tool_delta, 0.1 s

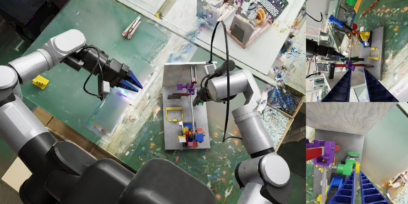R 229 964 305, -4 97 24, 98 0 19, 13. L -56 874 306, 77 47 -43, -58 80 -16, 29. Camera 1130, 0 96 28, 100 0 0

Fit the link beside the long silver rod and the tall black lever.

R500500493500500500499 L500500500500500500501
